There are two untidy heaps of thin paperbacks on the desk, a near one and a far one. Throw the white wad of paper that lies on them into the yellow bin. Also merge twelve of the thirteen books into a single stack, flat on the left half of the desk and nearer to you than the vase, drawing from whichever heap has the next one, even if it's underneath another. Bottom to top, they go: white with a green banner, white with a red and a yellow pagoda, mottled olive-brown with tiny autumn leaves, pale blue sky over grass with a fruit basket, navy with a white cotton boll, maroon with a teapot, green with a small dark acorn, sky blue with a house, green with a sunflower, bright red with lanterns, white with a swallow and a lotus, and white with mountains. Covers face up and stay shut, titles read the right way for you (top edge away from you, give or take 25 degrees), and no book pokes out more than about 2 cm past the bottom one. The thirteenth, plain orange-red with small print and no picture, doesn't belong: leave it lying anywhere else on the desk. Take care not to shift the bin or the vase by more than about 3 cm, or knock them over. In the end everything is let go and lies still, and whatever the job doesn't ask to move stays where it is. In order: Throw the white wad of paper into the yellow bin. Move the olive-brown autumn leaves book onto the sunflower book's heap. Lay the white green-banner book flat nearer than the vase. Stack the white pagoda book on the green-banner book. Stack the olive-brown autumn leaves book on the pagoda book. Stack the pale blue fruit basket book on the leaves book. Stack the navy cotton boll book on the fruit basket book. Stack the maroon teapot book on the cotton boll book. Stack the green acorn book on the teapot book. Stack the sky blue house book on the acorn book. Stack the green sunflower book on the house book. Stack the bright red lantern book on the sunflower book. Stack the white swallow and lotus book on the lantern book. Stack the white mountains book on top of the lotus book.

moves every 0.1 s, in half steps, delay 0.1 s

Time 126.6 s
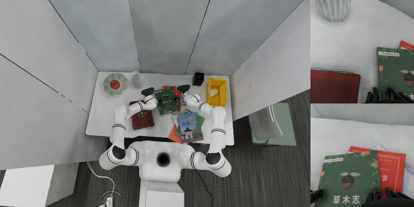C573 R549817365478590537596514523019e592712297 L509820356516594529594476525023e455720304

R498506498e499514494 L498508498
R502510498 L498508498
R500510498 L496508498
R500500500 L500500500
R500500500 L500500500
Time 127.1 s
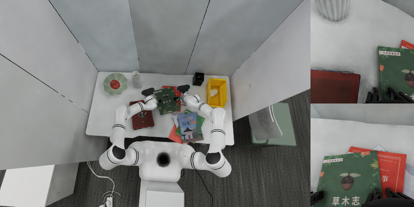C573 R549818366478590538596514523018e591714296 L509821356517594529594476525023e456720303

hold
hold
hold
hold
R494502497 L504500500
R487502493 L508500499
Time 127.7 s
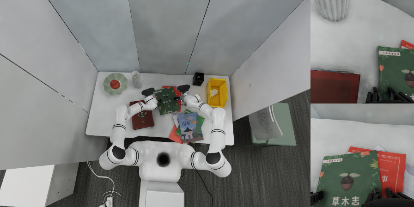C573 R549818366478590538596514522018e591714296 L509821356516594529594476525023e456720303

R481502492 L512500501
R477502490 L512500501500500498500
R475500491500498504500 L516496502502500496500
R475500491499498506500 L519496504501500494500
R471498489499498508500 L523494506501500492500
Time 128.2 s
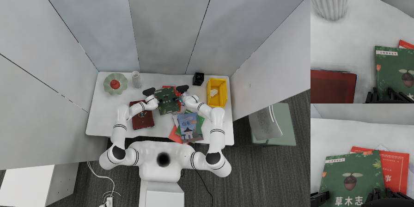C573 R547818365478590538596514523018e590714297 L511821356516594530594476525023e458720303

R467498487497500510500 L531492505501500490500
R463494488497500510500 L535486504503500488500
R459490488495500513500 L539482506505500485500
R461480488497498514500 L537472504505502485500
R463470492497500514500 L539462506505502485500
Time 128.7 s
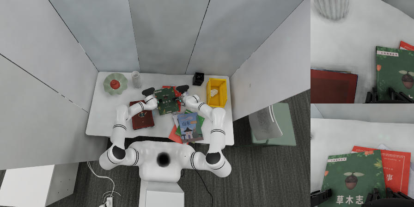C573 R547817364476590537596517522020e591714296 L511820357518594530593474527026e456721303

R463462492497500514500 L537456506505502485500
R459458494499498514500 L535454504505502485500
R459470494499498512500 L535464504503502488500
R459484494499498510500 L535478504503502490500
R459490492499498508500 L536484502503502490500
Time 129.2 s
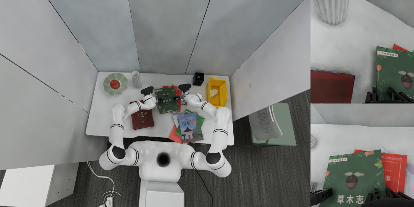C573 R547812364473589536596520521021e595711296 L511815357521593531592470527026e452719304

R459490494501498508500 L536484502503504492500
R459490494501496508500 L536484500501504490500
R459488494501496508500 L536486500501504490500
R459488496501498510500 L536484502503502490500
R459488496501496510500 L537484504503502490500
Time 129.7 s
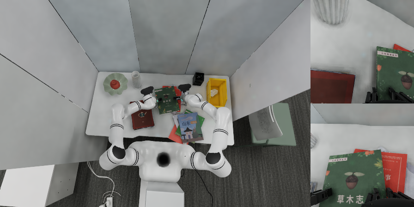C573 R547812364474590536596520521021e595711296 L511815357521593531592471526026e452719304

R459490496501496508500 L536484502503502490500
R459490494499500510500 L536486502503502490500
R461490496499498508500 L538486500503504490500
R461490496501498508500 L538486500503504492500
R459490496501498510500 L538486502503504492500
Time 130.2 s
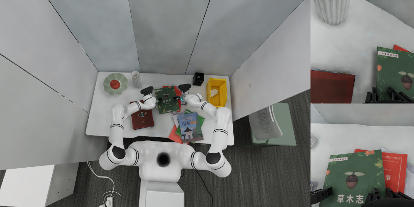C573 R547812364474590536596520521021e596711296 L511815357521593531592470527026e451719304

R455482493501496508500 L532478497501504492500
R449474489501498510500 L527468493501504490500
R438462484503496510500 L517456490503504490500
R432454481503496510500 L507450487503504492500
R413452473503496512500 L488452481503504494500
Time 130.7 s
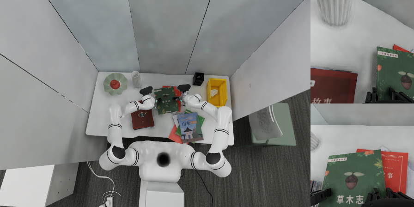C573 R544809362474590536596521519021e596708297 L508810355521593531592471526026e446717304

R400454466503496512500 L475454474503504494500
R381468454503496512500 L456468464505506493500
R370478447505496514500 L446480459506506495500e416504460
R359488434505492514500e459546496 L433488455504506498500e416506450
R358490432503492514500e453558491 L431488455504504498500
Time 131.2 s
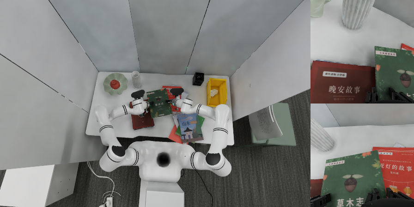C573 R528804354473588540596522515021e592707299 L492805345519593532594473522026e429714299

R360496426500494516500 L429488455504504496500
R361498422500496516500 L431490455506506495500
R370496429501496514500 L440492462506504495500
R377496434501492514500 L448496465504504498500e447494437
R394500445499492512500 L465498473504504496500e462500444
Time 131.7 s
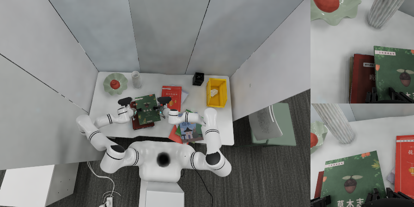C573 R505805341471586543596526513021e580719297 L469805333517593533595476519026e410711285

R407502451499494512500 L477502476503504494500
R424506462499494512500e464524484 L497506486505504493500
R438510466499494510500 L509510493503504492500
R453512475499494510500 L524512500503504490500
R458512478499492510500 L530512503503502492500
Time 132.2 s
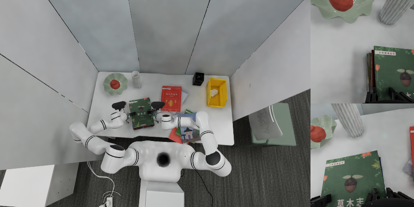C573 R495810336470585544595527513021e571724294 L459809328515593533596478518026e405711275

R462504482497494510500 L534504502503502492500
R460494482497494510500e492494503 L534496502501502492500
R458488482497494510500e492494505 L530492503501502492500
R460486484499492510500 L532490503503504492500
R460486484499494510500 L532490503503504490500
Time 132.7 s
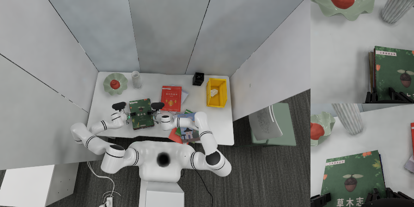C573 R495812335470585543595527513021e570725293 L459812328515593533596478518026e405713275

R460486484499494510500 L534490502503504490500
R460486484499494510500 L534490502501502492500
R460486484499492510500 L534490502501502492500
R462486484499492510500 L534490502501504492500
R462486482499494510500 L534490502503504490500
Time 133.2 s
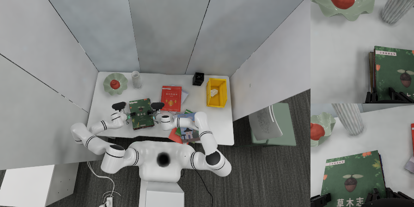C573 R495812335470585544595527513021e570725293 L459812328515593533596478518026e405713275

R460486482499494510500 L532490503503502492500
R460488482497492510500 L532490503503502492500
R462488482497492510500 L534490502501504492500
R460486484499494510500 L535490504501504490500
R473488489499494510500 L521490504503504492486
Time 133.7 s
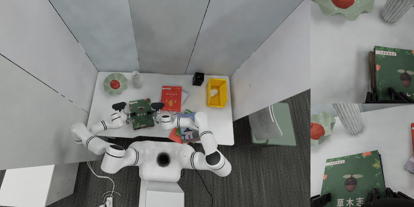C573 R495812335470585544595527513021e570725293 L459812328515593533596478518026e405713274

R485490491499494510500 L508490501503502492486
R495494494499494510500 L500492500503502492489
R506496499499496508500 L494494499501502494500
R510476499498496504500 L496476496
R516458498 L500460496
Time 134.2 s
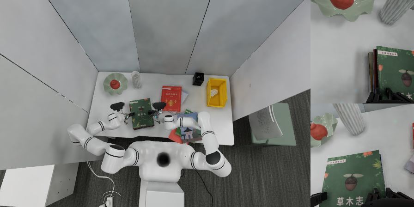C573 R496811334465584542594531516019e576724293 L458810328519592534595474516013e403711273

R557464492496500498500 L541466486496502498500
R599478482494500497500 L582478474492502499500
R630494477491500495500 L619488466490506497500e557568542
R636500474491500495500 L625496467490508497500e575580545
R638504472489502495500e614478452 L633502460488506497500
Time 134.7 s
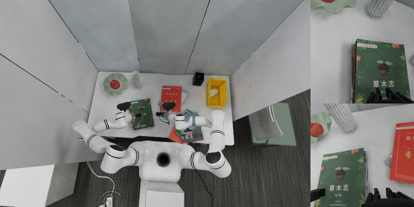C573 R514805329465586536594531517019e594718293 L474804322521594528595474517012e410715280

R636504470489500495500e609476443 L633498462488506497500
R635510466487502495500 L633496462490508497500
R635510468489502495500 L630498458490506497500e612550533
R636510470489502495500 L630498458488506497500e619548520
R633510468489502495500e568446439 L632498458487506495500
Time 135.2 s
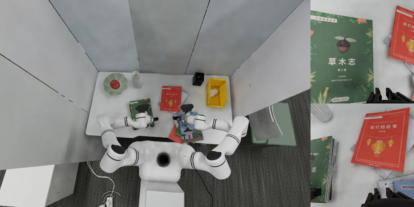C573 R543807321468590528594529517019e616709283 L503804314522596519595474516012e432727291

R634510470492502497500e556452438 L634498456487506495500
R633516464488504497500 L630498454488506497500
R635516468489504495500 L630500454490506497500
R629508479491504495500e531474447 L630504454490506497500
R609512481492506497500e528506437 L613522460489506495500e597478500
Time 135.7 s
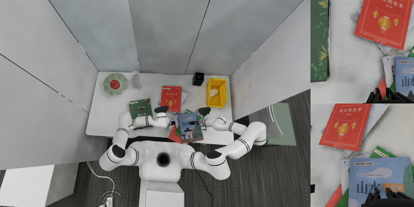C573 R579811311471594518595526518019e629695271 L537805304525597507595474516012e463730295

R595526462488508499500 L595540464492506497500e579464506
R557522470492504499500 L556540482
R529514489 L537528488498504498500
R506506495 L514516495
L506502499
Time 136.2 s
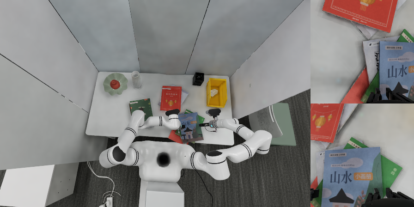C573 R596815306473595513596525515019e632697262 L554813298526596500595474515012e479725295

hold
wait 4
R500506500 L500506500
R500510500 L500510500
R502514500 L498512502
R502514500 L500512502
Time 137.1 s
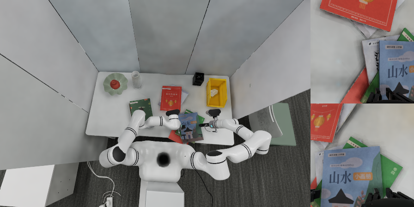C573 R595816306473595514596525515019e632698261 L554814298527596500595474514012e480724295

R500514500 L498514500e503482512
R500512500 L500512500e503480514
R500514500 L501508506
R502514500 L501510506
R502510500 L498510502
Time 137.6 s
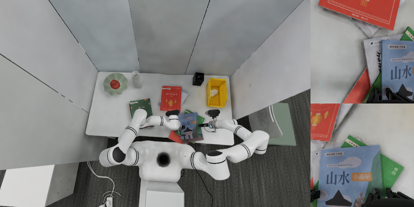C573 R595819306473595514596525515019e631700262 L554818298527596500595474514012e481721297

R500506500 L500508498e503486508
R500506500 L500506498e505482512
R500500500 L500500500
hold
L500498500
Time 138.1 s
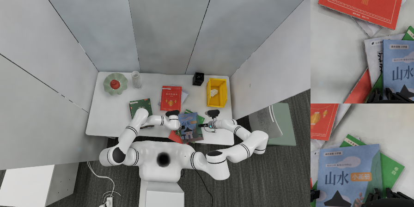C573 R595820306473595514596525514018e631701262 L554819298527596500595474514011e482720298

hold
L498502502
R500500500 L500500500
hold
hold
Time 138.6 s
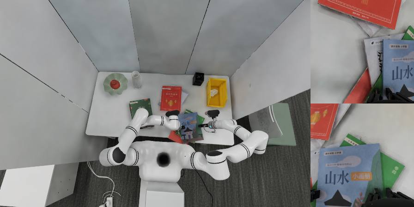C573 R595820306473595513596525514018e631701262 L554819298527596500595474514011e482719298

hold
hold
R500502502
hold
R500504502
R500506500
R500500500
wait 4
R496498498 L504502504
R492498499 L509502507
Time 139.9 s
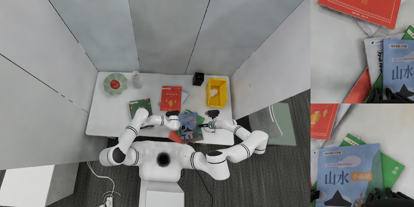C573 R595820306473595514596525514018e631701262 L554819298527596500595474514011e483719298

R488500499 L513500507
R486500497 L515500505
R482498498498498504500 L518496502500500496500e511482505
R479496496499498506500 L520494500501500492500e507480509
R473496495499502508500 L528490503501500490500
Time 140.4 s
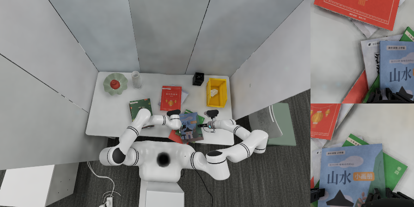C573 R594820306473595514596525515018e631701262 L556819299526597500596474515011e485718297

R467494493497502510500 L535486504501502490500
R463490492497500512500 L539482504503502488500
R459488492497502512500 L543478504502500484500
R461480490495502515500 L540468500500500484500
R459470492495500515500 L536460500500500484500e492472521
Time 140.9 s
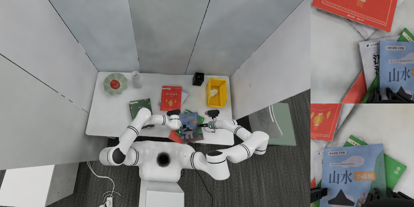C573 R594819306471595514595527515021e631701261 L557819300527596501595473514014e485717298

R459464490495502515500 L534454501500502484500e490464523
R461462490497500514507 L536450502502502484500
R461474492497500512500 L538462502501500486500
R461488490495500511500 L536476500501502488500
R459492490495500511500 L536480498499502488500
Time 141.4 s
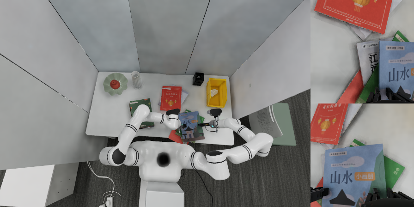C573 R594813306468594514594530515021e633698259 L557813300531595502594469514014e483711302

R459492490495500511500 L536482498501502488500
R459492492497500510500 L536482500501500488500
R459492492497500510500 L536482498499500488500
R459492492497500510500 L536482498499502488500
R459492492497500510500 L536482498499500488500
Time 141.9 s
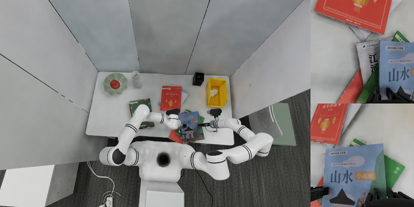C573 R594813306468594513594530515021e633698259 L557813300531595502594469514014e483711303

R459492492497500510500 L536482498499500488500
R459492492497500510500 L536482498499500488500
R453484493497500508500 L530472499499500488500
R445474496497500508500 L524462502499500488500
R430462501499496508500 L507454509501500488500
R420456506499496510500 L495448513501500486500
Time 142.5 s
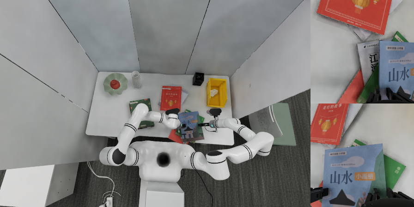C573 R593811306468594513594530513021e633696260 L556811300531595501594469514014e481710304

R401458512499496508500 L478452520501502486500
R387462518499498508500 L463456528501500488500
R368468528503494508500 L445466534503500488500
R356478531505494508500 L432474539503500486500
R344482532505492508500e455544569 L422482540501500486500e375506497
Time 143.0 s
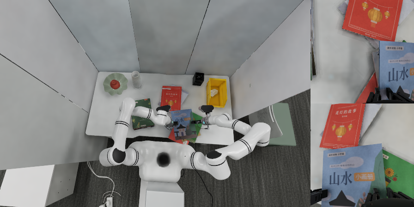C573 R578805309470595512595529510022e629690270 L541804303533594501594467513014e465705310

R343484534505492506500e446560564 L420482540501498486500e374510485
R342488526503492508500 L417484537501496488500
R342486524503492508500 L417484537501498488500
R342486526501494508500 L418484539501498486500
R340486526501494508500 L415486537501496486500e398490450
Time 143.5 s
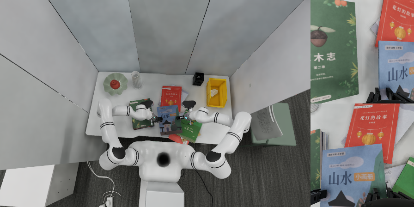C573 R547804319473595513596525511022e613701288 L510804312536593501593464511014e433703305

R340486525501494508500e396544549 L415486537501496488500e408496443
R339486523501494508500e391544539 L415488537501494488500
R341490514499496510500 L413490537501494488500
R342490512501494510500 L416490541501494488500
R350490509499494508500 L423492538501494490500
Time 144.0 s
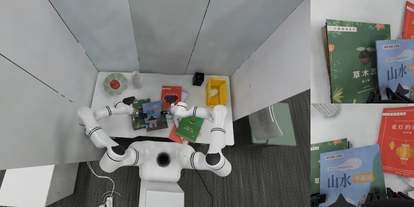C573 R519805329476596515597523511022e588709299 L482805320540592501591460510014e413701293

R358490503497496508500 L431494531501494490500
R373494497497496508500 L448496525501494490500
R387498494497494510500 L462498520499494492500
R410506489497496510500 L483504514499498492500
R426512487499498510500 L501510512499498492500
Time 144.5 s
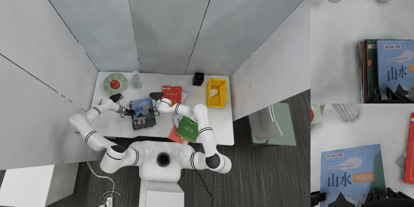C573 R498806334477596515597521512022e564710301 L461807326541591502591459511014e407702285

R446514483497498510500 L521514506499498490500
R454514485497498510500 L530514503501500490500
R458504486497498510500 L534502502501500492500
R458496486499498512500 L534492502499500492500
R458490486499498512500 L533490505501500492500
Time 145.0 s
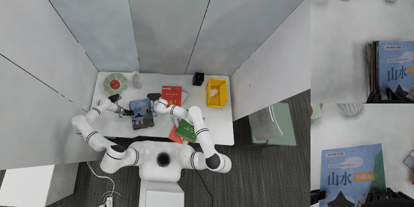C573 R495811334478596515597520513022e558713299 L458812327542591502590459512014e408706284

R459488488499498512500 L533488505501500492500
R459488490499498512500 L535488504501500492500
R459488490499498512500 L534488502501500492500
R459488488499498512500 L534488502501500492500
R459488488499498512500 L534488502501502492500
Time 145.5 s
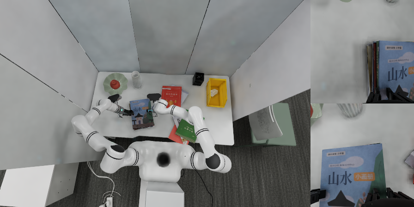C573 R495811334478596515597520513022e558713299 L458812327541591502590459512014e408706284

R459488488499498512500 L532488503501502492500
R459488488497498512500 L532486503501500492500
R471490493497498512500 L522488502499500492500
R485490495497500512500 L510490503501500492500
R498492498499500510500 L500494502501500492500
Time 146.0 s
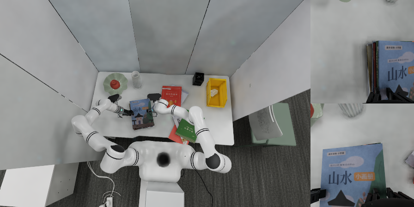C573 R495811333476596514597522513021e560713299 L458811327542591502590458511014e407706284

R510494501499500506500 L492498499
R516478500 L496478498
R524462502500502500514 L500460498
R561466486500510500500 L544462497506506503500
R600480472500518498495 L586474493511512505500
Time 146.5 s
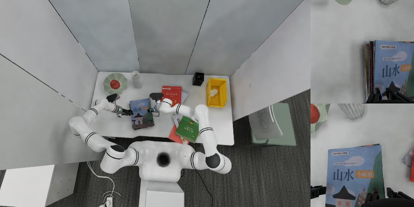C573 R497805332471595514595527512027e569711300 L459807326545589502589455511012e406704283

R633496466500522496487 L620484492515520505500
R635500466500522498491 L620494496517520506500
R639506464500524498500 L632494492517522504500
R637508462500524498500 L634494492517522504500e564522556
R636514458498522496500e611518424 L636494490517524504500e576536553
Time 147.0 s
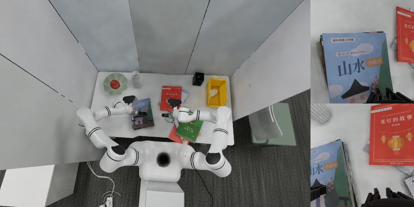C573 R527803321475595518596527495019e598710295 L487805323540591506592460496012e415702294

R634518458498524496500e605520411 L635498484517524504500
R636522452498526498500 L633498482515522505500
R634522452498524498500 L635498480515522505500
R636524452498524496500 L635498482515522507500
R634524452498524498500e566484383 L634500478513522507500e626540513
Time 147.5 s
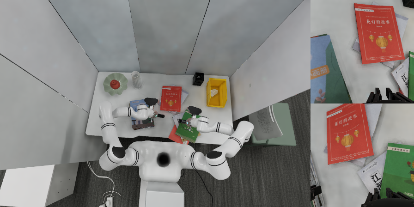C573 R558807310479595522594526476019e622710274 L520804321537592512591466476012e439710305

R634524450498524498500e556480378 L634502478513520505500e628540497
R633528444496526498500 L632510472511518505500
R614528452496522498500 L614528474511518505500
R599528462498518498500 L598544478510516503500
R560520474498512498500e506494457 L560546482504510502500
